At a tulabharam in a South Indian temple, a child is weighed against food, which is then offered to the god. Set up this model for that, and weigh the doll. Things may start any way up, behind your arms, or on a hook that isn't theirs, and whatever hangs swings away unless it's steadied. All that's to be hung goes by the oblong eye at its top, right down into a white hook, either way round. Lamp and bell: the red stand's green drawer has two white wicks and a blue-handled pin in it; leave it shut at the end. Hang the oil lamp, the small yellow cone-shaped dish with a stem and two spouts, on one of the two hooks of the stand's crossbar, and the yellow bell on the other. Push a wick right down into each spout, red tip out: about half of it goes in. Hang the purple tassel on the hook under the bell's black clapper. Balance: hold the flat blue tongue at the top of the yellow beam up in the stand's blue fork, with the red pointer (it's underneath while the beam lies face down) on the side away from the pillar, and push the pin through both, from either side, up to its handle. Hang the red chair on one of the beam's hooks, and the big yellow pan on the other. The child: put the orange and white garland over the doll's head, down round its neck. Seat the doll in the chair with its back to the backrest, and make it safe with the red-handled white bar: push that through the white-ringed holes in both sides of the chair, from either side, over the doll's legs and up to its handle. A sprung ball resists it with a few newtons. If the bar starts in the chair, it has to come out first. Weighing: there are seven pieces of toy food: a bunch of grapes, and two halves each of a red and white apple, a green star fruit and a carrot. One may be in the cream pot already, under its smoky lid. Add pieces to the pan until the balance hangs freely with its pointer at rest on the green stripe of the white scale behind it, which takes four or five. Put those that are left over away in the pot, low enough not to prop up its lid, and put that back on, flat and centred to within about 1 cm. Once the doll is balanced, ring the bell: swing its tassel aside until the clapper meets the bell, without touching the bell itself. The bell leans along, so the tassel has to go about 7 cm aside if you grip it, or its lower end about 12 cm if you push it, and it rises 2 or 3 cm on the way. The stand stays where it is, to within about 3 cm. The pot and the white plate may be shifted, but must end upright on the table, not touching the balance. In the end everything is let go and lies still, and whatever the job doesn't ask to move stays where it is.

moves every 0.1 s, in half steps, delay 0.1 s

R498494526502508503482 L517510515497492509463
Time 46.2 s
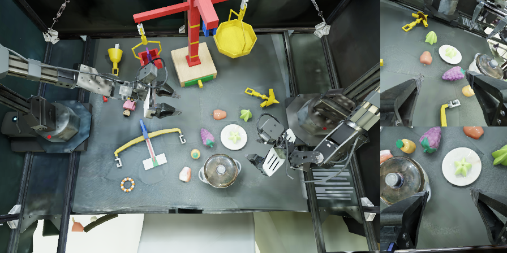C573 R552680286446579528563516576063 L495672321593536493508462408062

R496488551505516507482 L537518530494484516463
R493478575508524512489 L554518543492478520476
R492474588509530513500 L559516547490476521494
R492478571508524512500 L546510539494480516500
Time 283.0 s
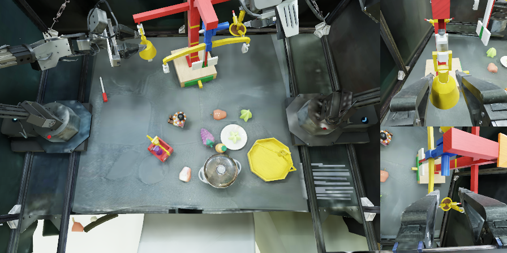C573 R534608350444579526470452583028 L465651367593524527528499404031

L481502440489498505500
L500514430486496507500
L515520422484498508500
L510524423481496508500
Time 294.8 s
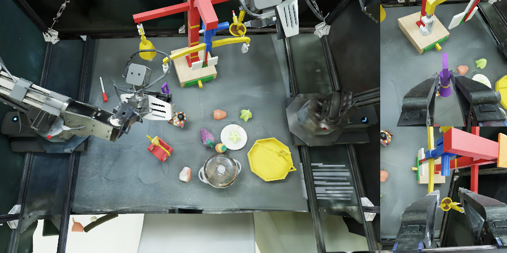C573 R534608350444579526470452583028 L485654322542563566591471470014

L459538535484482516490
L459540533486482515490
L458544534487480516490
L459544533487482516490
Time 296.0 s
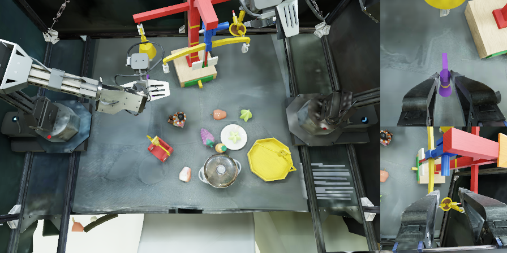C573 R534608350444579526470452583028 L466682345495575566600498509013

L524546564525498505490
L532544565531502506490
L541538567532506505490
L537530555529508504490
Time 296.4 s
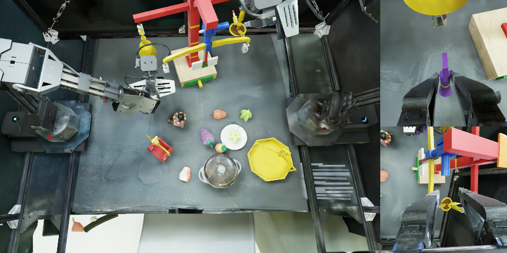C573 R534608350444579526470452583028 L469691356491563577600502510013

L532510553532502505490
L529494553536498507490
L516466552537484504490
L504444548533474502490
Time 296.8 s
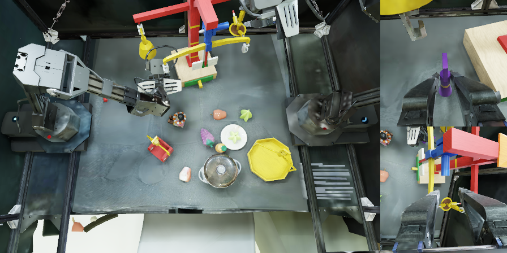C573 R534608350444579526470452583028 L473693365487546588599505512013

L494436541525470498490
L488438532519470496490
L495460518511480495490
L503476508507490495490
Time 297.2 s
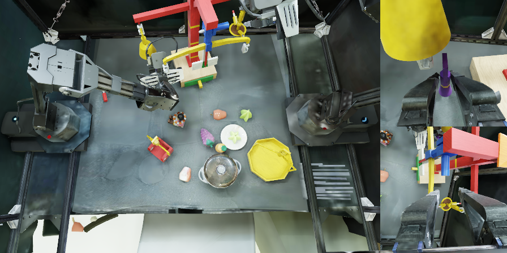C573 R534608350444579526470452583028 L470684371472535589596503529013

L506488501
L509490499
L509490499
L509490499
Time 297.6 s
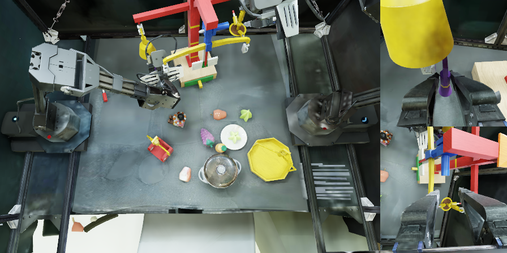C573 R534608350444579526470452583028 L470684371471535589595502530013

L506492498
L506494498
L506494498
L503496498
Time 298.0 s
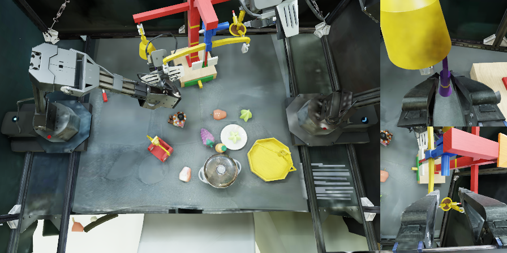C573 R534608350444579526470452583028 L471683372471535589595501531013

L503498498
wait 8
L495498496498502501490
L493496493498504504490
L490496492496504505490
L487496492496504505490
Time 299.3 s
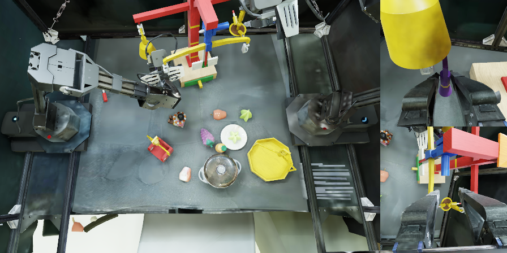C573 R534608350444579526470452583028 L470683371472535589595502530013

L489498495
L493498497
L494500499
L493502497
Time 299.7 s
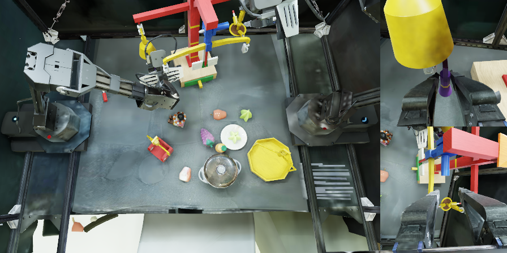C573 R534608350444579526470452583028 L470682370472535589596503529013

L493500500
L493500500
L496500501
L496502501
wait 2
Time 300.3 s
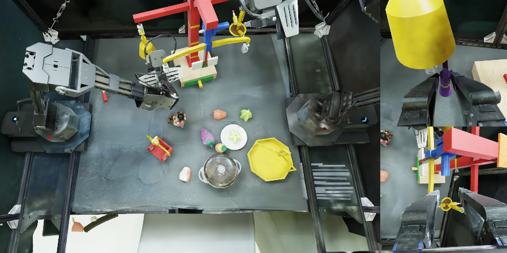C573 R534608350444579526470452583028 L469682370472536589596504528013

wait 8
L495498503498496501490
L492498506499494503490
L492498506499494503490
L497498507
L499498506
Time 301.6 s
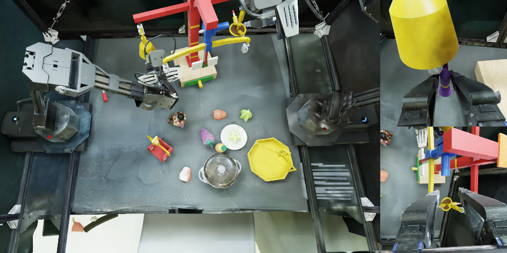C573 R534608350444579526470452583028 L468682370470536589595506530013

L501498504
L501500504
L502500506
L499500506
hold
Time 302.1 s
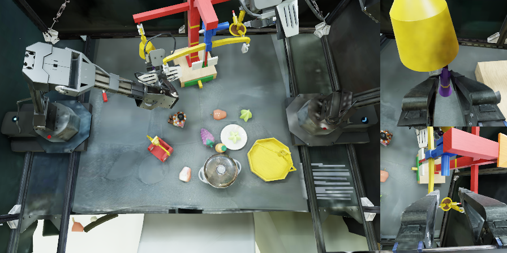C573 R534608350444579526470452583028 L468682371470536588595506531013

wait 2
L495502496
L491504494
L487504492
L483502492
L483500490
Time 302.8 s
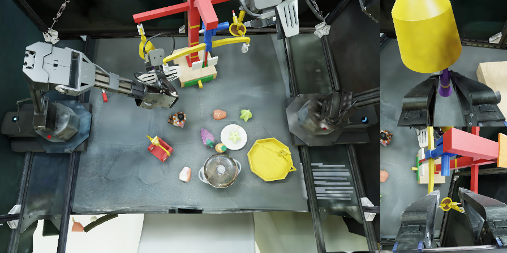C573 R534608350444579526470452583028 L467683370468536588595506531013

L483498490
L483498490
L486498490
L492498491
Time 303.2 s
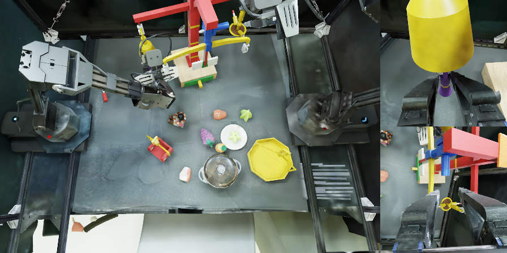C573 R534608350444579526470452583028 L464683370468536588595506532013

L497498492
L497500492
L498498494
L499502496
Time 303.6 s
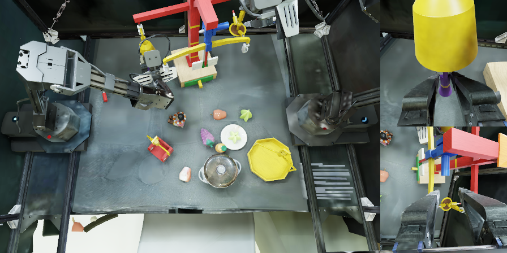C573 R534608350444579526470452583028 L463683369469536588595506531013

L498508497
L499510498
L498512497
L499514498
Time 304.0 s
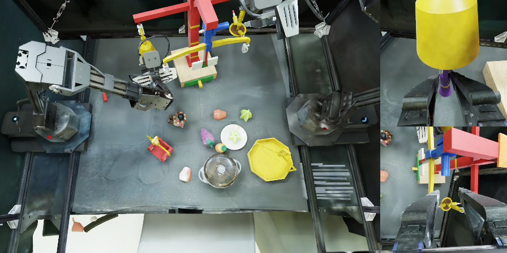C573 R534608350444579526470452583028 L463683369469536588595505531013

L498518497
L504516499502500496490
L510516500502500492490
L510514500500502493490
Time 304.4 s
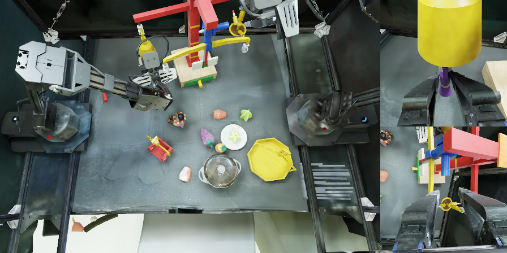C573 R534608350444579526470452583028 L464684369470537588595501532013

L507512500
L503508501
L503508501
L500508500
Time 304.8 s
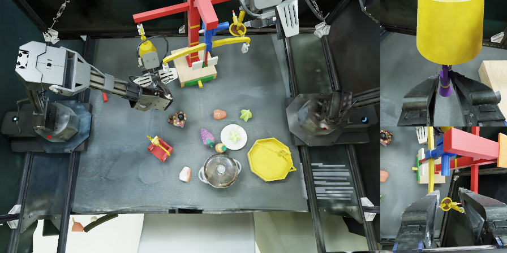C573 R534608350444579526470452583028 L465685369472537588595499531013

L500508500
L500508500
L500506500
hold
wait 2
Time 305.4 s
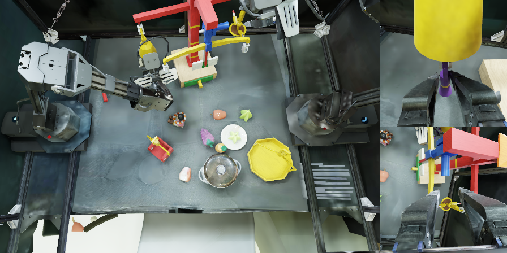C573 R534608350444579526470452583028 L465685369472537588595499531013

hold
hold
L500500500500500500519
L500500500500500500519
L500500500500500500516
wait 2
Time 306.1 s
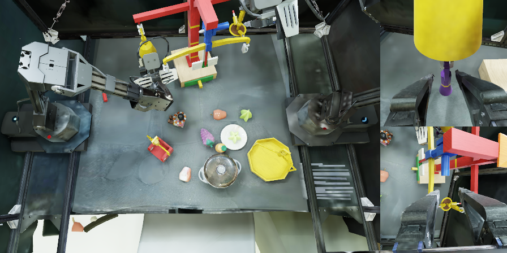C573 R534608350444579526470452583028 L465685369472537588595499531032

hold
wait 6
L505496487
L512488472
L510482454505506497500
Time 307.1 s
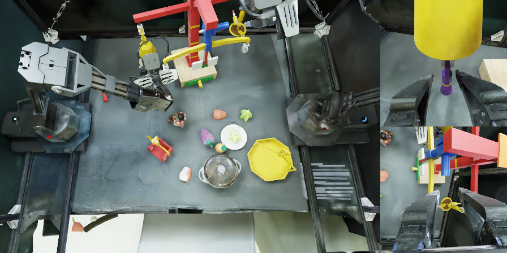C573 R534608350444579526470452583028 L465685368472537588595499531032

L507480447507512493500
L485492457510524486500
L465500473510532483500
L449514486506538481500
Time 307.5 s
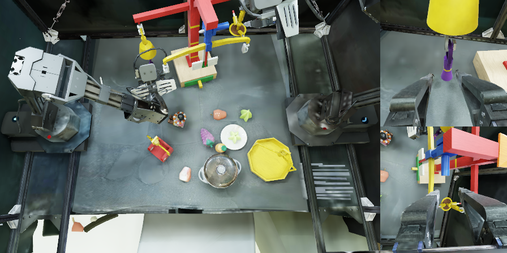C573 R534608350444579526470452583028 L464685360485533593598492518032

L440522490501542484500
L451522492499544488500
L464518493499546491500
L482514495501546494517
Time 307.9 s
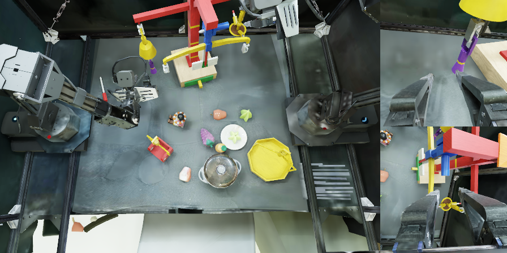C573 R534608350444579526470452583028 L456689358513533594598482493032

L498508497502546499517
L513504494503546501510
L524502489504546499500
L528502488506544501500
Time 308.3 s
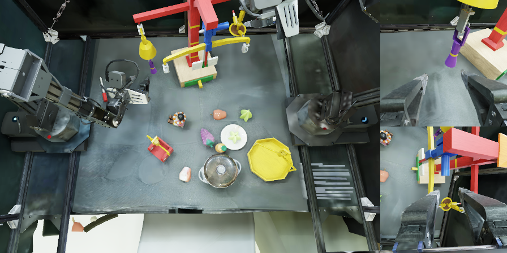C573 R534608350444579526470452583028 L459689356540530587591480465048

L533500485507544503500
L539498479508544504500
L542496476508544504500
L544496472508542502500
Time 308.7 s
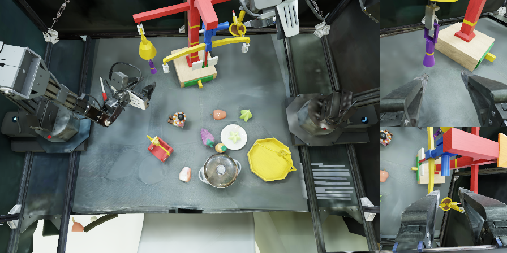C573 R534608350444579526470452583028 L467689352562527573578482440048

L545496470508542502500
L546498464511542502500
L544500465511542502500
L539504461509542503500
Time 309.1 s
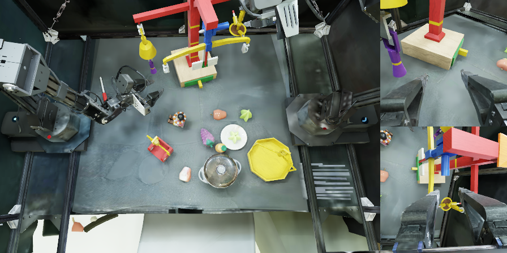C573 R534608350444579526470452583028 L476687345580523555559486420048

L535506459509542503500
L530508455508542502500
L527508455508542502500
L522510454508544502500
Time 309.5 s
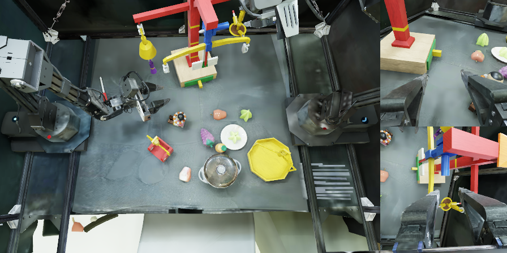C573 R534608350444579526470452583028 L483686337592520533535491407048

L517512454508544502500
L510512454508542502500
L503514459506540501500
L501510473503526501500
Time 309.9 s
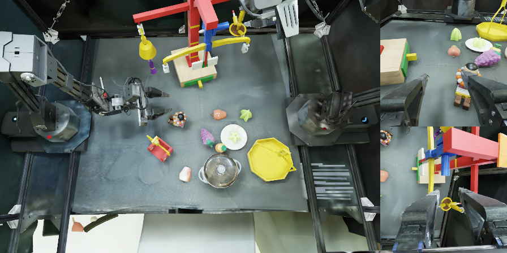C573 R534608350444579526470452583028 L485687328598519508509497400048

L498508482503522501500
L496508481502524499500
L497508485502522499500
L497508492502516499500
